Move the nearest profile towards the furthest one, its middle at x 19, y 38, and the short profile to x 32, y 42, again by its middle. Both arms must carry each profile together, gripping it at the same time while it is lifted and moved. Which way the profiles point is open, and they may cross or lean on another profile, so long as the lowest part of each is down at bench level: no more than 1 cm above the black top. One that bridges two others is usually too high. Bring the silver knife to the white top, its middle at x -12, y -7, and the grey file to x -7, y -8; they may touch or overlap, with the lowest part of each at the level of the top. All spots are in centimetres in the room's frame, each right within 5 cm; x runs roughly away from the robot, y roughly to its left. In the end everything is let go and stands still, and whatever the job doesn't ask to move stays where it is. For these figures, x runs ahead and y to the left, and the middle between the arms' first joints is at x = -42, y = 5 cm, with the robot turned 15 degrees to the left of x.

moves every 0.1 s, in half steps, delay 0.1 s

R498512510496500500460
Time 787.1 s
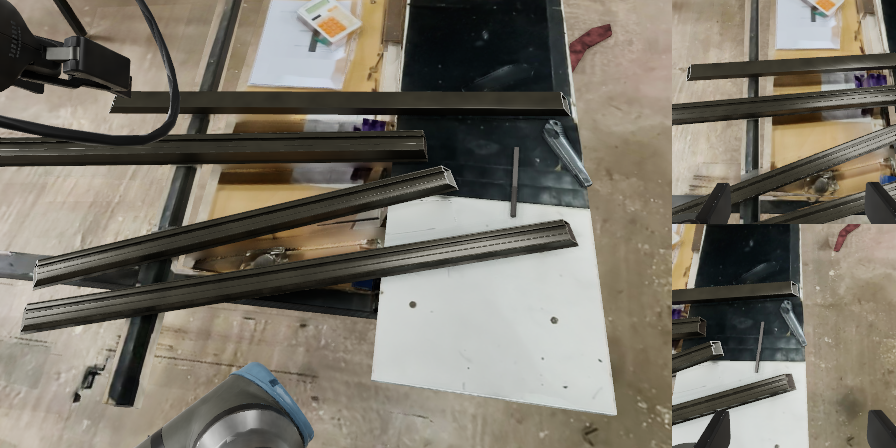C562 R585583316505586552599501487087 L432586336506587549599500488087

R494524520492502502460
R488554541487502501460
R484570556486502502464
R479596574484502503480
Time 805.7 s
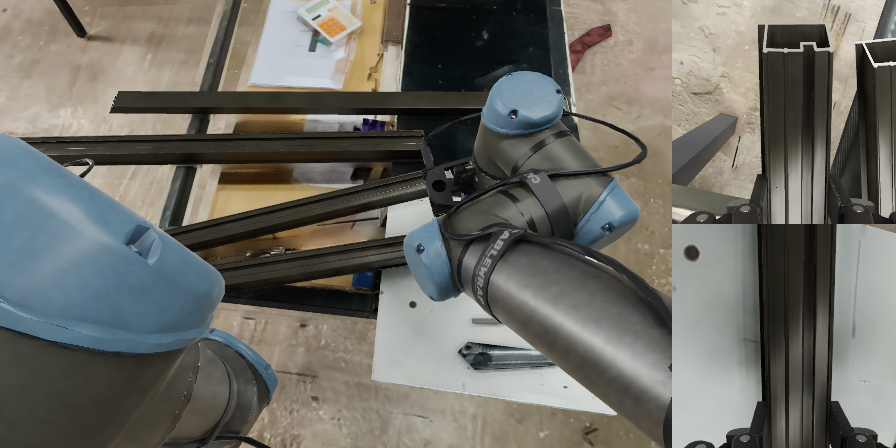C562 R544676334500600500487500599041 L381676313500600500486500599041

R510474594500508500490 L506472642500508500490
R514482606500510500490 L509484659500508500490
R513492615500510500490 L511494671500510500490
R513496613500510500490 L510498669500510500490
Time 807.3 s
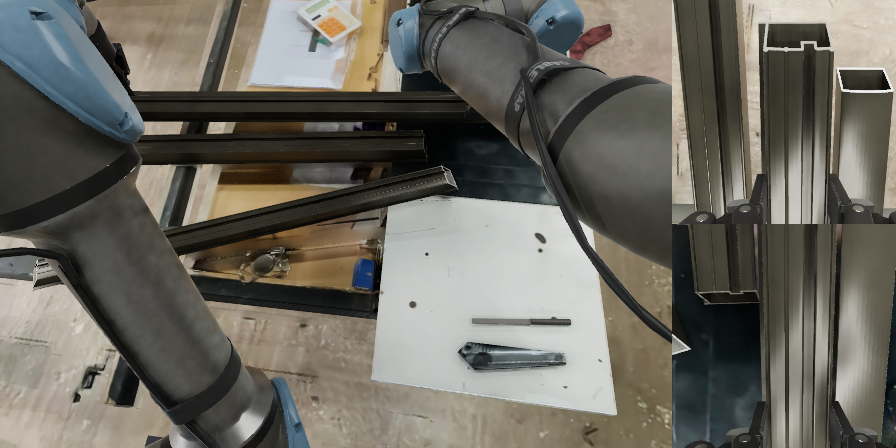C562 R550673398500600500506500600041 L387673408500600501505499600041

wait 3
R500504504 L500504500
R500506509 L500506500
R501512511 L500512500
R500516509 L500518500
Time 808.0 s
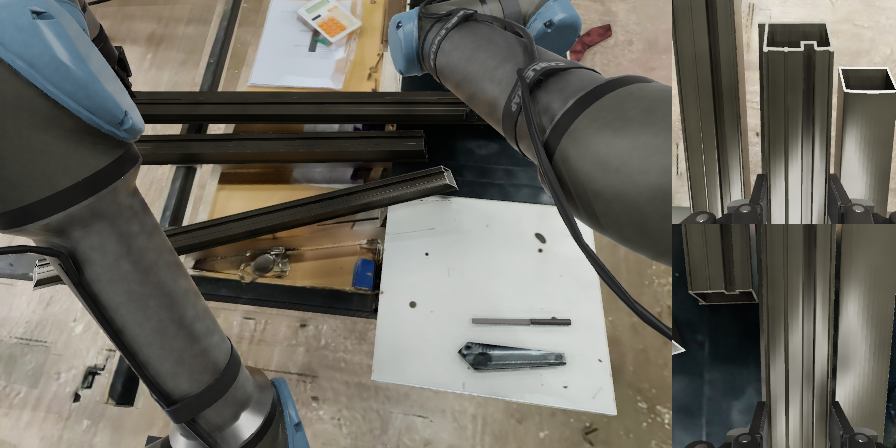C562 R550674399500600500506500600041 L387674408500600501505499600041

R500522504 L500524500
R499524503 L500526500
R499526498 L501526497
R499526494 L501526497
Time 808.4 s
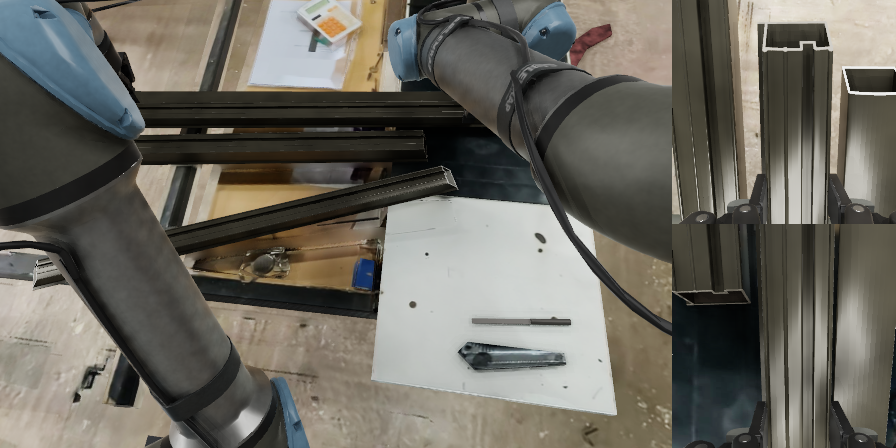C562 R550678399500600500506500600041 L387678408500600501505499600041

R499522494 L501526497
R499518494 L500524500
R498516496 L500520500
R498514496 L500518500
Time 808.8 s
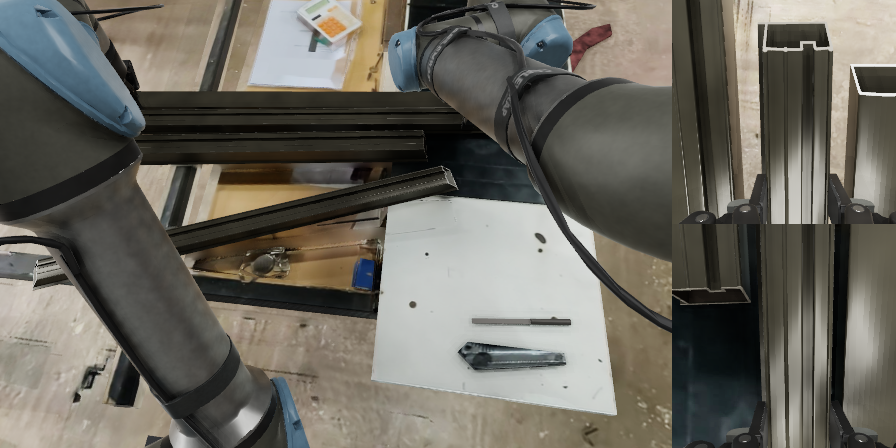C562 R551681399500600500506500600041 L387683408500600500505500600041

R498508496 L500510500
R497504497 L498504501
R497502499
hold
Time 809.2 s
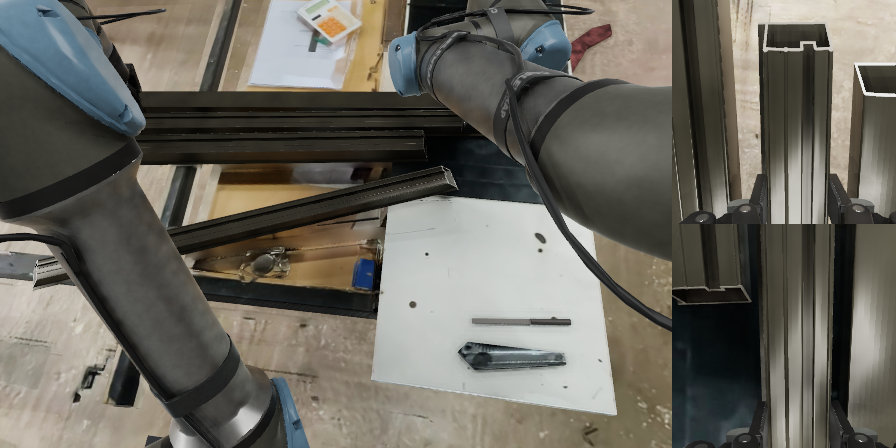C562 R551683398500600500506500600041 L387684408500600500505500600041

hold
R497500499500498500514 L498500501500502500514
R497500499500498500506 L500500500500502500506
R497500499500500500506 L500500500500502500506
L499498498
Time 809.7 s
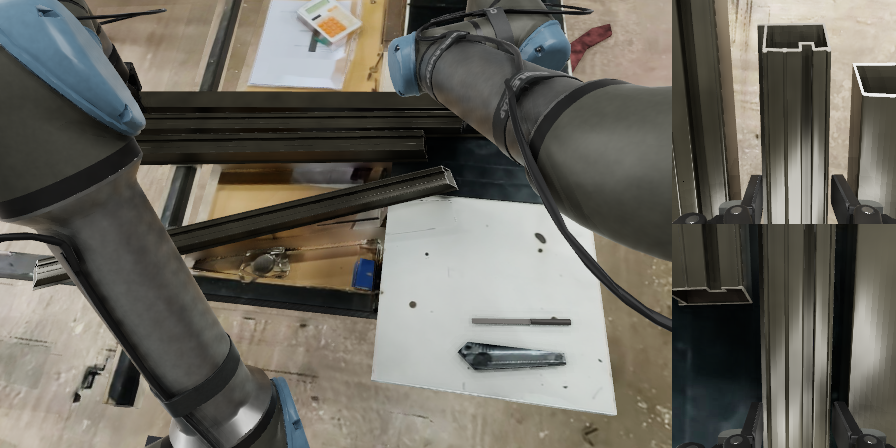C562 R550683398500600500506500600046 L387684408500600500506500600047

R500482500500496500523 L499484498
R500464500500490500523 L499470498
R484444483500486500522 L498446492500496500523
R465438468500486500508 L497432484500494500523
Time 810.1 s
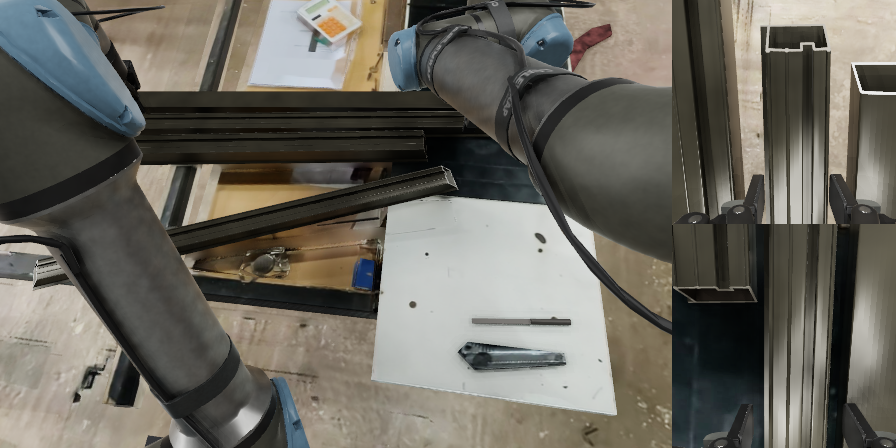C562 R550679398500600500503500600065 L387682407500600500506500600047

R431452431500484500500 L495436445500490500521
R409472408500482500500 L490450412500490500508
R393492391500482500500 L487472376500488500500
R391500392500482500500 L485484368500488500500
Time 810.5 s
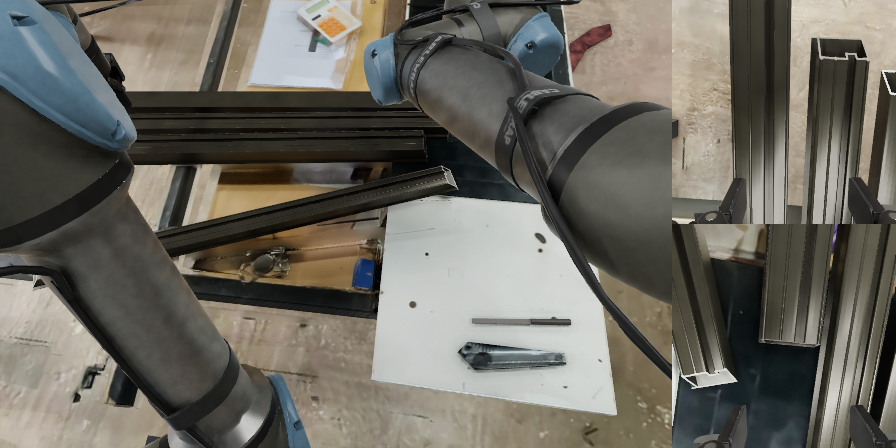C562 R537672385500600500492500600069 L386672396500600500500500600070

R399506401500482500500 L487496363501488502500
R410508409500482500500 L487500363501486502500
R438506438500486500500 L486502364501486502500
R458504456500488500500 L485502362502486499500
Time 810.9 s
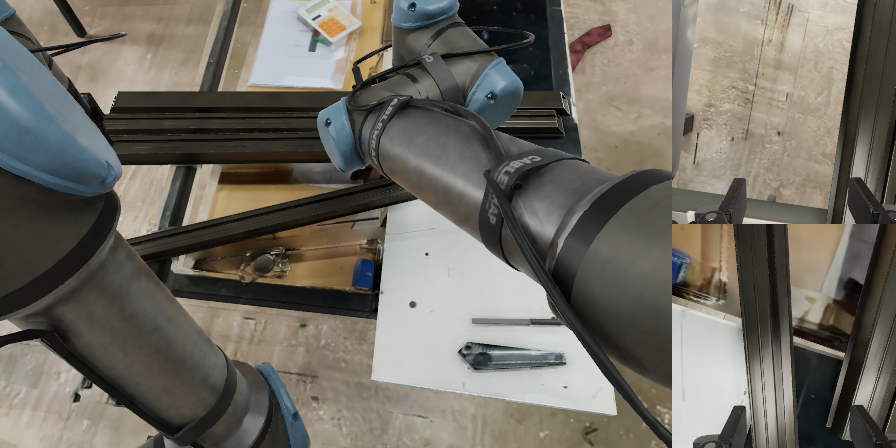C562 R520673368500600500481500598069 L384671371500600500492500600070

R483500482500494500500 L486504364502488499500
R491500491 L487504363500488500500
L489504380500488500500
L488502393500488500500
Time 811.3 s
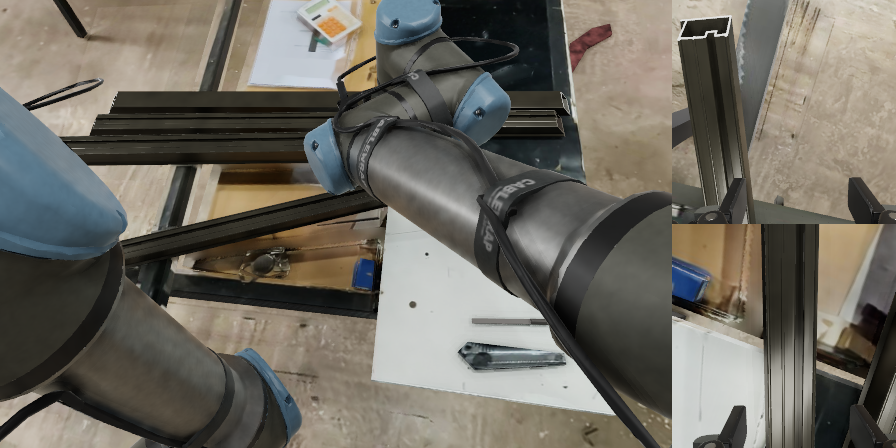C562 R516673364500600500477500597069 L381672346500600500484500599070

L492502429500490500500
L494500450500492500500
L499500478
L499500489
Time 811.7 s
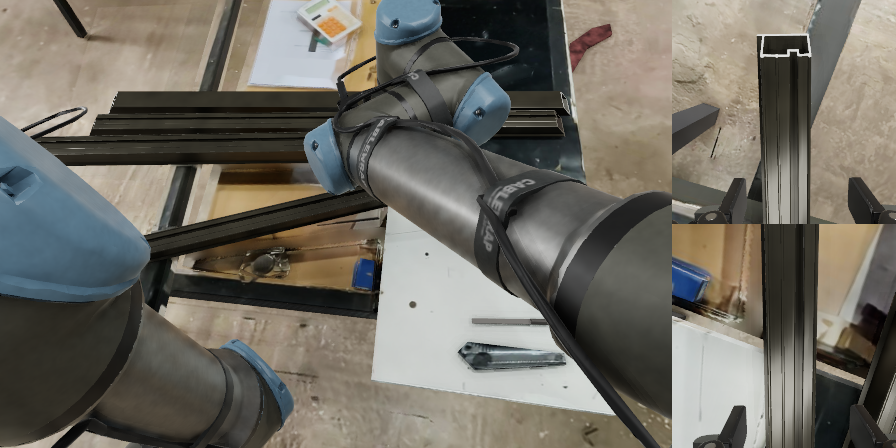C562 R516673364500600500477500597069 L380673333501600500478500597070

hold
hold
R501516497 L502516499
R500532496 L502532499
R500556496 L502554499
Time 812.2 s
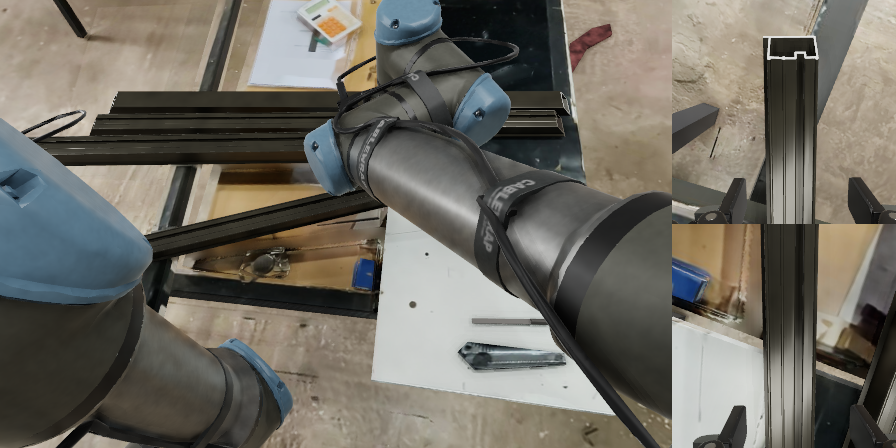C562 R516674364500600500477500597069 L380674333501600500477500597070

R501568497 L501566497
R501558497 L501554497
R501540497 L501536497
R501518497 L500514500
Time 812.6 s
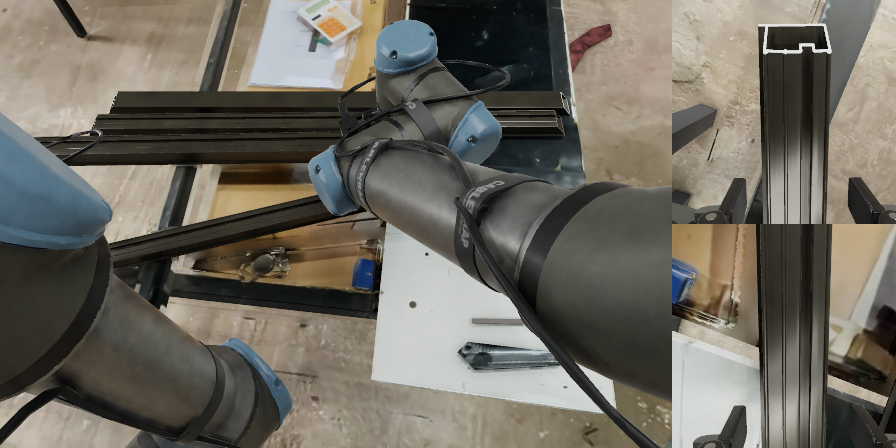C562 R516684364500600500477500597069 L380684332501600500477500597070

R502510499 L500508500
R502504499500500500460 L500500500501500502460
R502502499500500500460 L500500500501500502460
R502502499500500500460 L500500500500500500460
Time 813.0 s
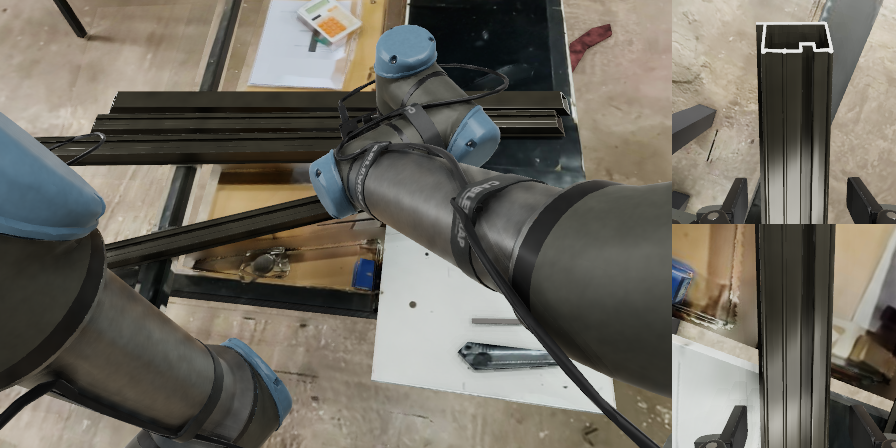C562 R516685364500600500477500597050 L380686333500600500477500597051

R502502499500500500475 L500498500500500500475
R502500499500500500485 L500498500500500500485
R502500499500500500485 L500498500500500500485
R502500499500500500485 L500500500500500500485
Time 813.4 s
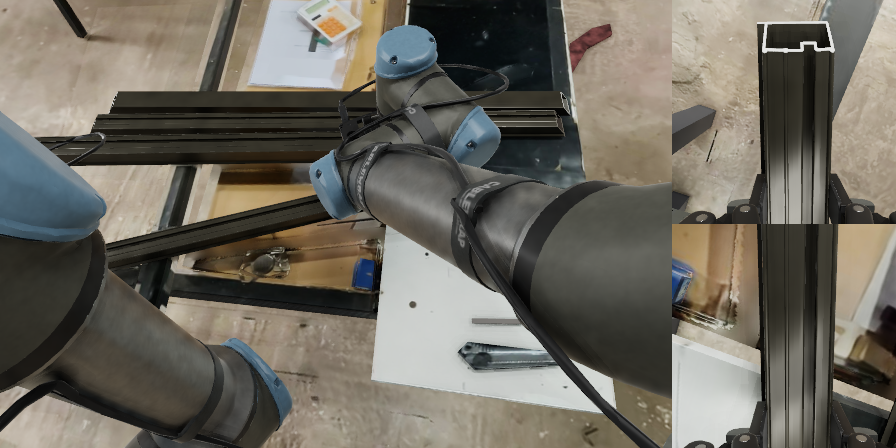C562 R516685364500600500477500597041 L380685333500600500477500597041

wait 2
R502484499 L500484500
R502468499 L500468500
R502446504 L501444506
R504436509 L501434513
R519442537500504500490 L513440558500504500490
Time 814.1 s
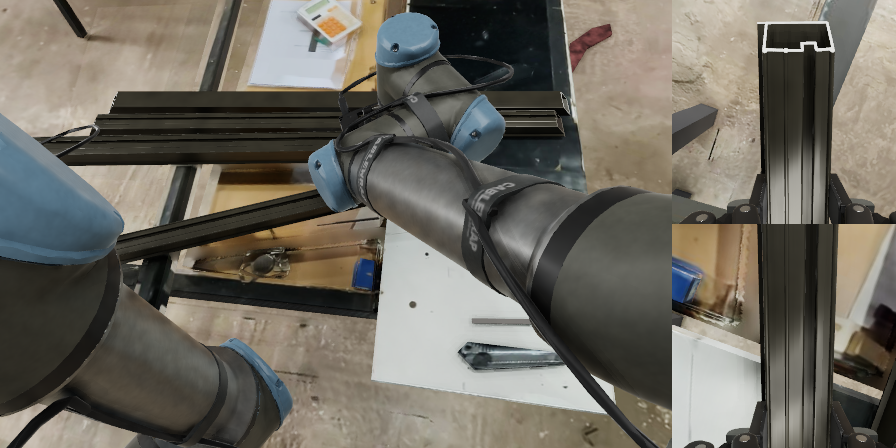C562 R516679364500600500477500597041 L380679333500600500477500597041

R534456564500508500490 L525454597500508500490
R549476592500512500490 L537472643500512500490
R555486600500512500490 L543484656500512500490
R558496607500512500490 L547494668500514500490
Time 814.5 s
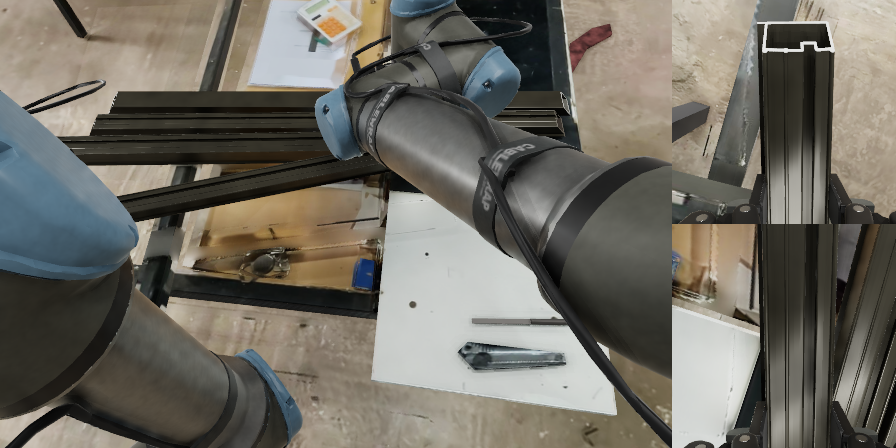C562 R522671376500600500482500598041 L385671351500600500482500598041

R557498608500512500490 L548498667500512500490
R557502608500512500490 L548500667500512500490
R557502608500514500490 L549500669500512500490
R556504606498514501490 L550502666500514500490
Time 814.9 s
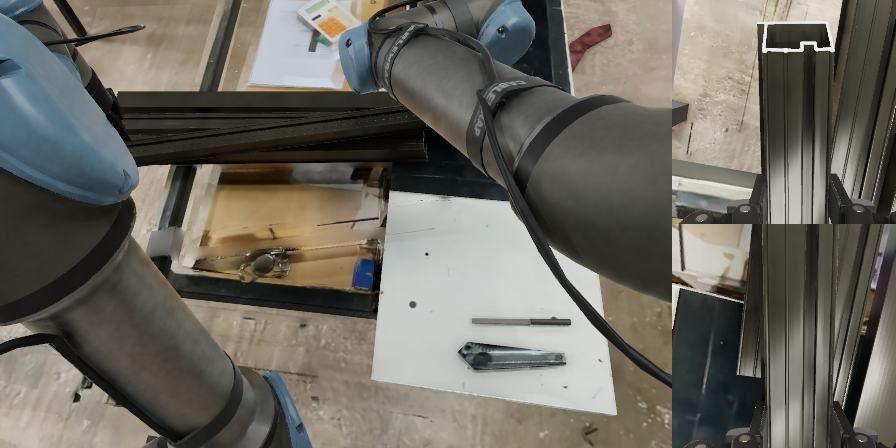C562 R533670396500600500490500600041 L393671382500600500490500600041

R555504605498514501490 L550502666500514500490
R553506605500512500490 L552502665500512500490
R553506605500512500490 L551502668500512500490
R552512604500512500490 L550510662500512500490
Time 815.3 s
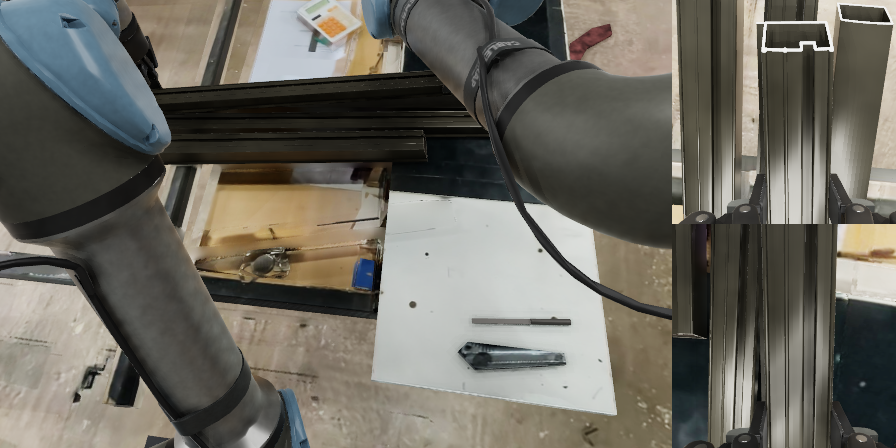C562 R542671415500600500499500600041 L402671413500600500499500600041

R549518601500512500490 L550516657500512500490
R538532577500510500490 L540530620500508500490
R529542557500506500490 L529538588500506500490
R514554525 L513552538
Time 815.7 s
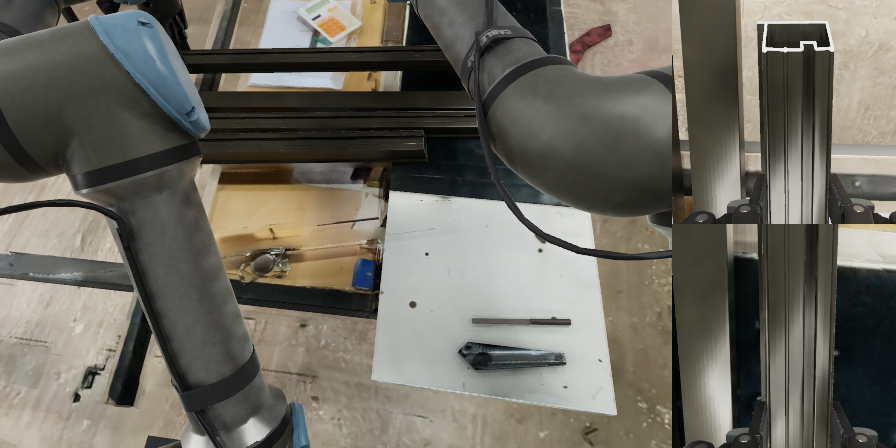C562 R550674432500600500505500600041 L411674439500600501505499600041

R505558511 L506554517
R502548499 L500546500
R502536499 L500534500
R502520499 L500516500
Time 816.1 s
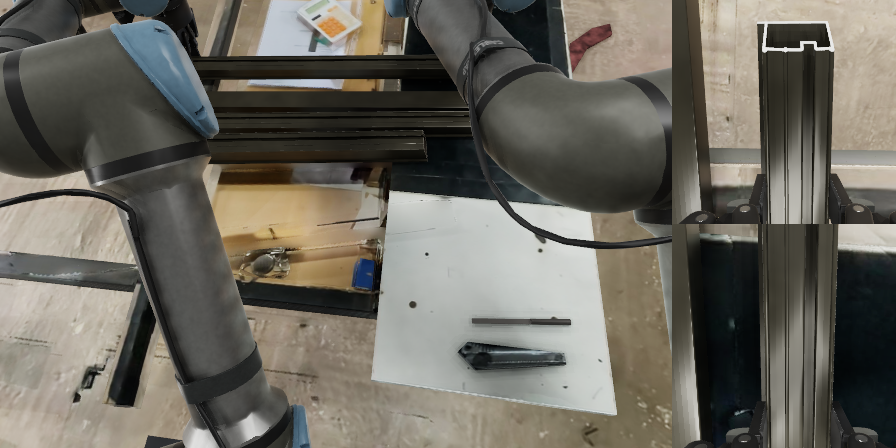C562 R551682434500600501506500600041 L412683443500600501506499600041

R502512499 L500508500
R502506499
R502504499
R502504499
R502504499
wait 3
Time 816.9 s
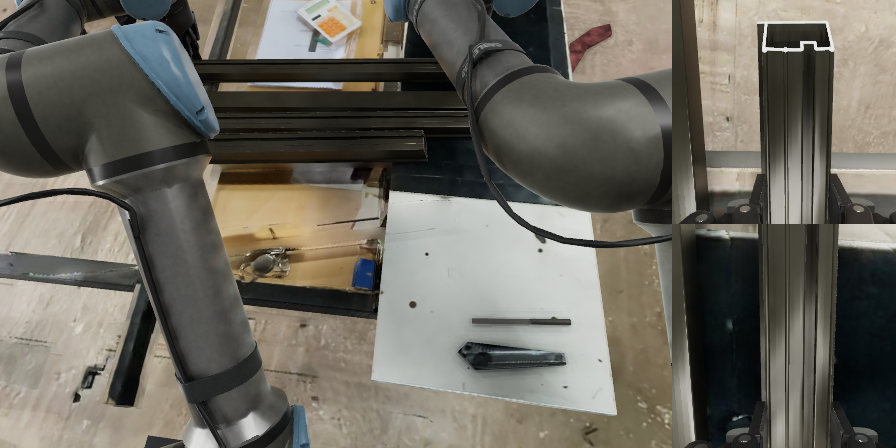C562 R551684434500600500506500600041 L412685443500600500506500600041

R500500500500502500515 L500498500500500500515
R500500500500502500515 L500498500500500500515
R500500500500500500515 L500498500500500500515
R500500500500500500507 L500498500500500500507
